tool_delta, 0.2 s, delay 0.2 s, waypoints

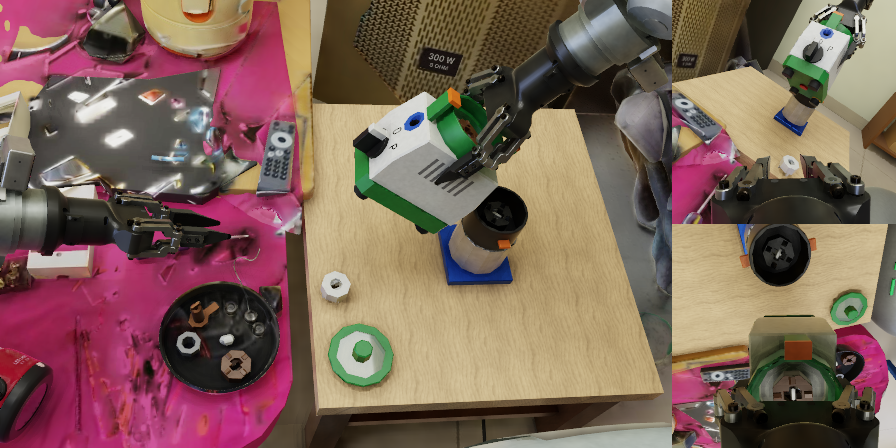R 207 654 498, -54 83 -11, -4 -16 -99, 80. L -38 739 429, 90 37 22, 39 -49 -77, 33. Camera 869, 12 85 51, 99 -14 0

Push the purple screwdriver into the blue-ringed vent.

R502481513504514484460 L476474484507490515501
